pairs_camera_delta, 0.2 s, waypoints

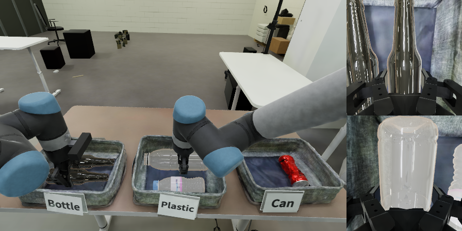R 31 160 642, -3 61 79, 0 79 -61, 74. L -340 205 596, -3 83 56, -2 56 -83, 49. Camera 552, 2 -83 -56

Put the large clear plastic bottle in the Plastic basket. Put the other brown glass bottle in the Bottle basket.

R: position x=+0 y=+0 z=+0 rotation rx=-0.1 ry=+0.0 rz=-0.1 grip=-35 | L: grip=-35
